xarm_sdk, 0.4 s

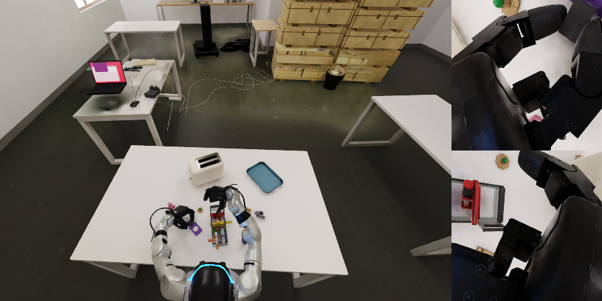R 335 40 223, -54 43 -73, 73 66 -16, 88, tips -3 31 132, -4 135 128, -40 44 61. L 329 173 11, -28 -41 -87, -82 57 0, 17, tips -2 -74 129, -2 -96 131, -41 -42 56. Camera -64 -54 1088, 67 3 -74, 4 -100 0
right.set_servo_cartesian([335.2, 40.0, 223.2, -167.6, -42.1, 123.7])
right.set_gripper_position(800)
right.move_thumb(-2.5, 30.5, 131.6)
right.move_index(-4.5, 134.6, 127.6)
right.move_middle(-40.1, 44.5, 60.9)
left.set_servo_cartesian([328.7, 172.7, 10.9, -180.0, -29.9, -124.7])
left.set_gripper_position(153)
left.move_thumb(-1.7, -74.3, 129.5)
left.move_index(-1.6, -96.0, 131.4)
left.move_middle(-40.8, -41.9, 55.8)

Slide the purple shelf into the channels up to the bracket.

right.set_servo_cartesian([335.3, 40.2, 223.3, -167.6, -42.0, 123.7])
right.set_gripper_position(849)
right.move_thumb(-2.5, 30.6, 131.6)
right.move_index(-4.4, 134.1, 127.7)
left.set_servo_cartesian([328.6, 171.6, 10.0, -180.0, -29.9, -125.0])
left.set_gripper_position(0)
